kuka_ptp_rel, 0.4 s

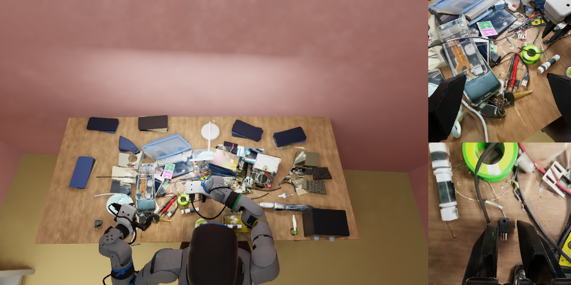R joints -66 -3 55 25 -3 50 60, 269 75 19, -4 39 -92, 99 11 0, 19. L joints 22 43 70 -49 -13 75 -83, 166 270 169, 73 -34 -60, -39 -92 4, 82. Camera 11 16 1092, 43 1 -90, 4 -100 1

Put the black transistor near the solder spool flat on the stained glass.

R: PTP_REL {A1 0.34, A2 0.50, A3 0.12, A4 1.66, A5 -0.07, A6 -1.39, A7 -0.56}
R: GRIP(17.5)
